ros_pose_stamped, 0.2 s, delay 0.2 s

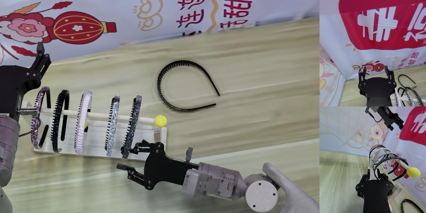R 420 65 118, 41 91 4, 84 -40 38, 27. L 566 207 332, 96 -17 -24, -18 -98 0, 71. Camera 173 48 1026, 35 -7 -93, -18 -98 0
right_pose: {position: {x: 0.4201, y: 0.0653, z: 0.1177}, orientation: {x: -0.499, y: -0.480, z: -0.670, w: 0.268}}
right_gripper: {position: 0.0269}
left_pose: {position: {x: 0.5655, y: 0.2065, z: 0.3325}, orientation: {x: 0.784, y: -0.069, z: 0.615, w: 0.055}}
left_gripper: {position: 0.0706}

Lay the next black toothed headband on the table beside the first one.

right_pose: {position: {x: 0.4208, y: 0.0654, z: 0.1179}, orientation: {x: -0.500, y: -0.479, z: -0.671, w: 0.267}}
right_gripper: {position: 0.0000}
